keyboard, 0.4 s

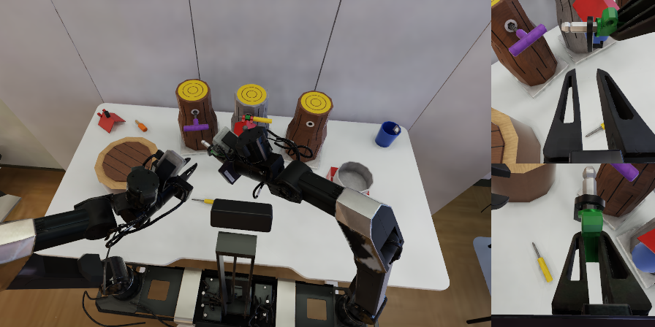R -45 632 441, -62 51 59, 60 -17 78, 13. L -121 617 402, 48 29 83, 81 23 -54, 19. Camera 865, 2 83 55, 100 -3 0

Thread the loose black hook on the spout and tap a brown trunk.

R> x13 L> a3 r2 s6
